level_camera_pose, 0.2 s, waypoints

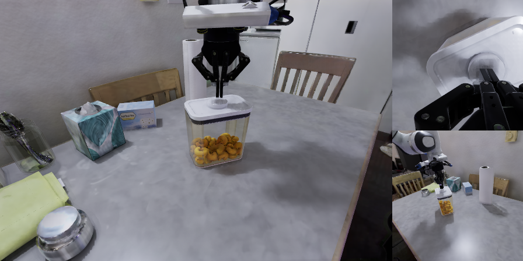R 52 161 443, 1 100 1, -99 0 15, 5. Camera 357, -1 52 85, 100 3 0
R513540361501600501401500515005

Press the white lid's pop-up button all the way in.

R512544360501600500401501516000
